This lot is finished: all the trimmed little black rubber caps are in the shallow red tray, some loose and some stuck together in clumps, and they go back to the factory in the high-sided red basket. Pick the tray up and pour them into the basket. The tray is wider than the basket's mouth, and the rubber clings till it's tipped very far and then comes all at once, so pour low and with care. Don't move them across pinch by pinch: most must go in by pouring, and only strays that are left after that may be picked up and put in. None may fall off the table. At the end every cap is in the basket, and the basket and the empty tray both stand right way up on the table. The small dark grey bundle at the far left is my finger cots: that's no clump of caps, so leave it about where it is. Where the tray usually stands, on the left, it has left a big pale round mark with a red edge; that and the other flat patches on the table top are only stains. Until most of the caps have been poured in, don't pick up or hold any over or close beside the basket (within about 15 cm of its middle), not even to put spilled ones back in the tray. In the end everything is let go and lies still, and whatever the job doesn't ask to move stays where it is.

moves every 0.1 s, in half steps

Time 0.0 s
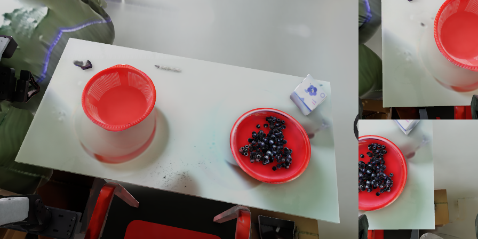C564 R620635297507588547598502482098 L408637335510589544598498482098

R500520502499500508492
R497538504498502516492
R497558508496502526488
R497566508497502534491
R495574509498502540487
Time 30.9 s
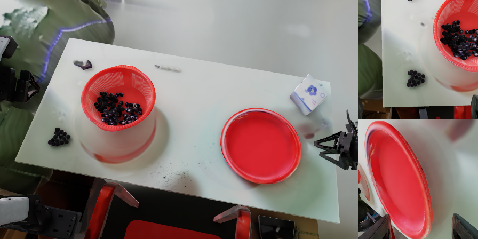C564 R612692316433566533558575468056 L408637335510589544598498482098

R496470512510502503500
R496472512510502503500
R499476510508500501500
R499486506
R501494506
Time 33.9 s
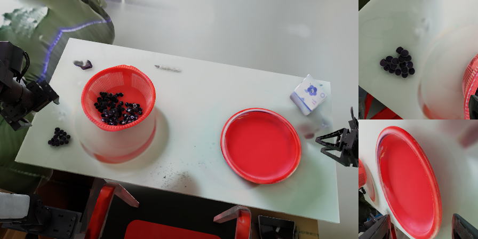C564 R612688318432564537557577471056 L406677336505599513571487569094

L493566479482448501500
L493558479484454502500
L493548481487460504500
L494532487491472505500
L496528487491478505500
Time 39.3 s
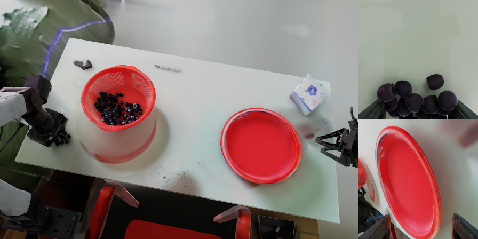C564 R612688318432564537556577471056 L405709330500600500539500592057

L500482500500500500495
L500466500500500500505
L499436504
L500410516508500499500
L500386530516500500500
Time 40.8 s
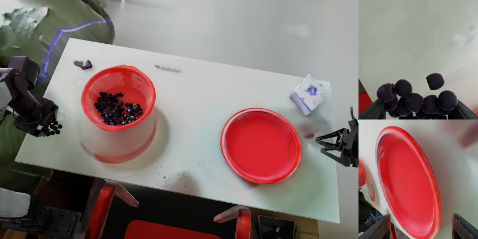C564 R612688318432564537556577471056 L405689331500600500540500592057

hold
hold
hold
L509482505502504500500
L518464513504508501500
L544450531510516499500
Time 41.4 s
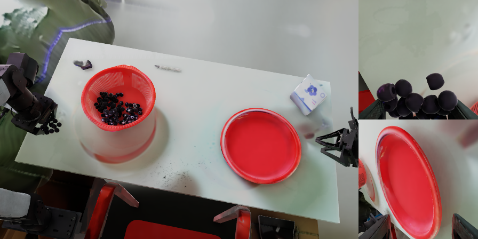C564 R612688318432564537556577471056 L406685332500600501541499591057

L567448542514524500500
L578462546514526500500
L577480543510524501500
L571496539506522503500
L571508539503522505500
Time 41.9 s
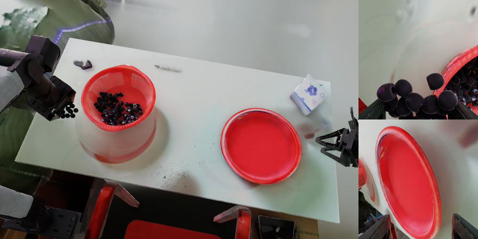C564 R612688318432564537556577471056 L422676340502599512559489580057

L573512543505522505500
L572514547508520503500
L574518549508522503500
L574524547510524503500
L574526547510524503500
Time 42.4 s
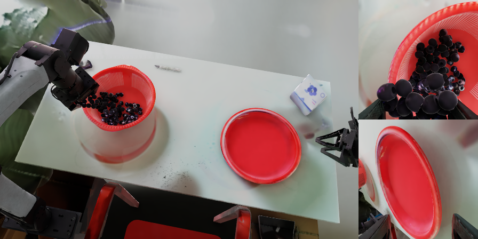C564 R612688318432564537556577471056 L437676349504598520571483569057

L572534545507526505500
L572538547509528505500
L570542545509528505500
L567552540507526507500
L565560542507524507500
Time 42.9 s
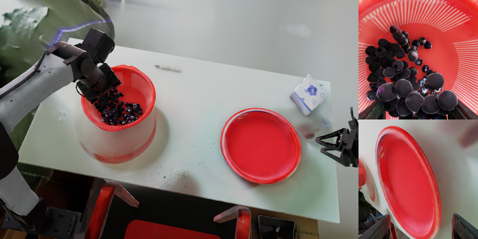C564 R612688318432564537556577471056 L451681359507596527581478554057

L561566539505522507500
L546572529501516506500
L533572523499510506500
L524566518497506504500
L519560511497504504500
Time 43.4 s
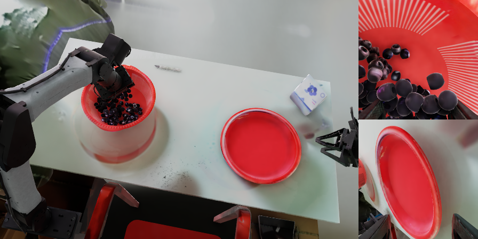C564 R612688318432564537556577471056 L458691365508595530585478548057

L516556504497502504500
L512554500495502505500
L507558495493502505500
L503558494493502505500
L503556492493502505500
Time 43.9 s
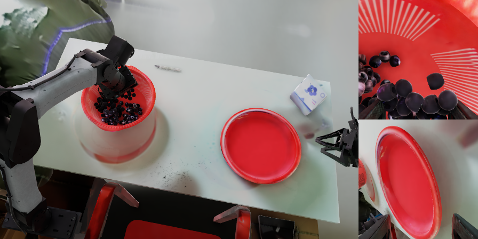C564 R612688318432564537556577471056 L460693368510594532585476547057

L500560488491502507500
L498566486491502507500
L498564484491502507500
L496556483491502507500
L496550483491502507500
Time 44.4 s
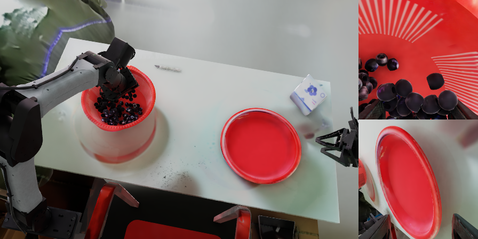C564 R612688318432564537556577471056 L460696368510594532585475547057

L496548483491502507500
L496548483491502507500
L496548483491502507500
L498540484491502507500
L499522490495502503500
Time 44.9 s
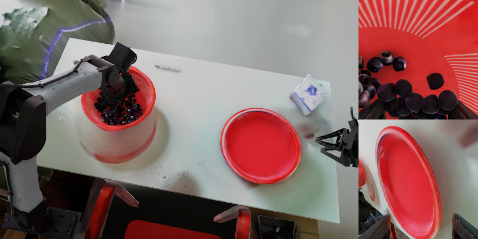C564 R612688318432564537556577471056 L460701367507596529586479547057

L501506496
L501506496
L501506496
L501506496
L501506496
L501506496
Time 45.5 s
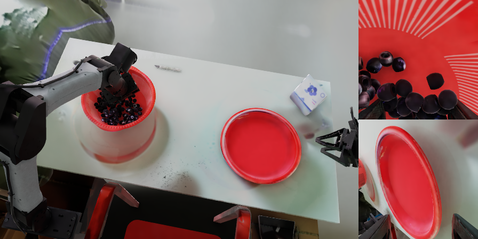C564 R612688318432564537556577471056 L460701367507595529586479547057

L501504496
L501504496
L501504496
L501504496
L501504496
L501504496
L501504496
L501504496
L500504498
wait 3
L500502498498500500514
L500502498498500500514
L500496502500500500509
L497490508
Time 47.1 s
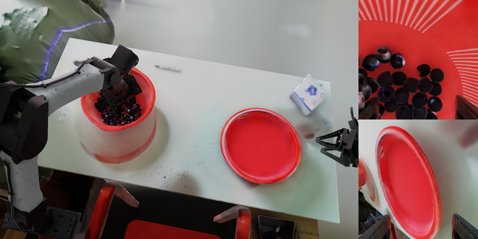C564 R612688318432564537556577471056 L460703365507596527586480546069

L497490508
L499490508
L497470506
L496448501
L496414499
L497380504511498495500
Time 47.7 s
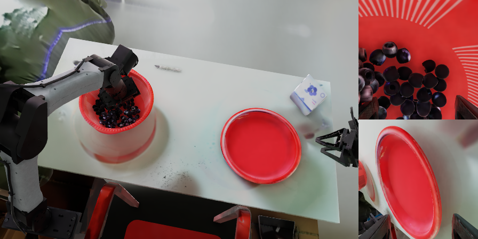C564 R612688318432564537556577471057 L458701362503598520587487548069

L494344511518498490500
L490320515522498489500
L497352522524498487500
L477364521522498487500
L450370511517498492500
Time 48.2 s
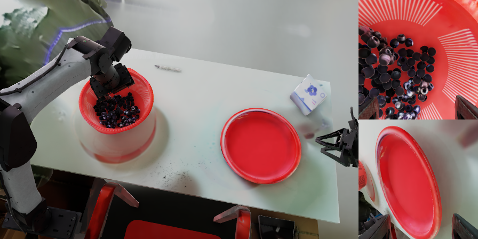C564 R612688318432564537556577471057 L455682359503598520587487548069

L432374512517498492500
L429376518522500489500
L433392517522502489500
L427416514517504492500
L423430513517504492500
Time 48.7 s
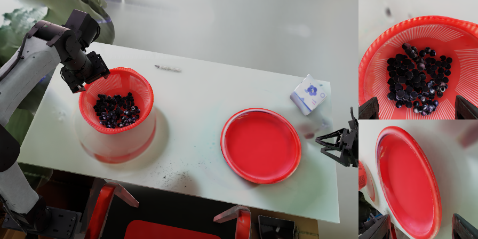C564 R612688318432564537556577471057 L439671360504598521586485550069

L422438511517506494500
L418448506515506496500
L419464500513506496500
L423474499510506497500
L447474500512506498500
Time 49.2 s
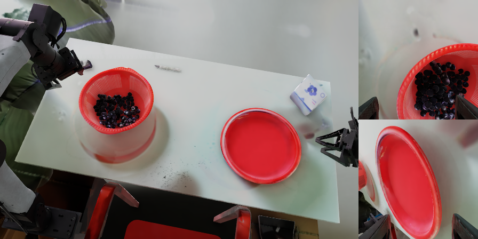C564 R612688318432564537556577471057 L422669361505597522585485550069

L459470506514506498500
L465470505515506496500
L461470506515504496500
L465470505514502498500
L473468504514502498500
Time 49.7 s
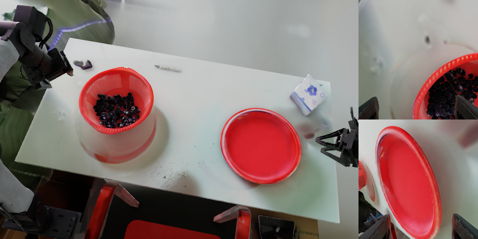C564 R612688318432564537556577471057 L415671362506597522586484549069

L477468505514502498500
L479466505514502498500
L479466505516502498500
L479468505516500498500
L479468503514500498500
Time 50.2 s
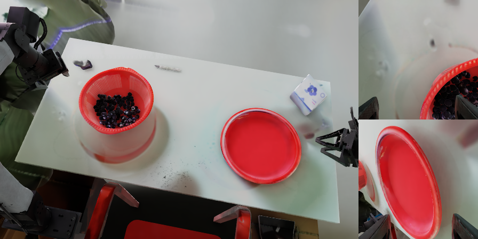C564 R612688318432564537556577471057 L412672362506597522586483548069

L485464504514500500500
L491464505514500500500
L495464505514500500500
L493464505514500500500
L493464505514500498500
L495464505514500498500
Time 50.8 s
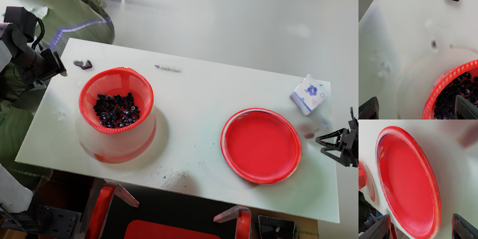C564 R612688318432564537556577471057 L411670362507597523586483547069

L495468503512500500500
L498478502508500499500
L498490502
L500496502
L500498502
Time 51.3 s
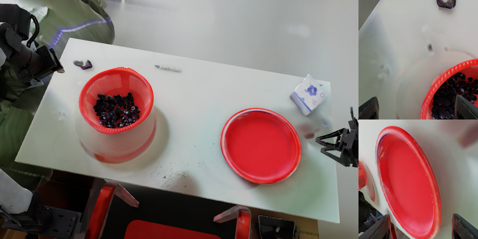C564 R612688318432564537556577471057 L410667362507596528586480547069

hold
hold
hold
hold
hold
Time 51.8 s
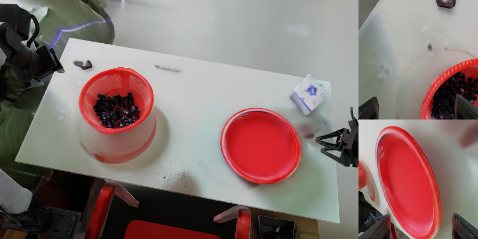C564 R612688318432564537556577471057 L411667362507596528586480547069

hold
hold
hold
hold
hold
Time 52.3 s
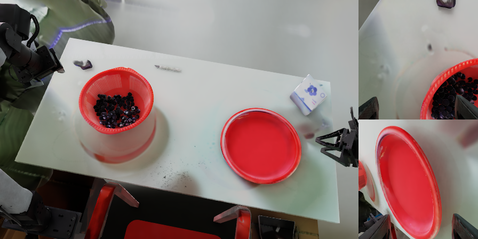C564 R612688318432564537556577471057 L411667362507596528586480547069

done
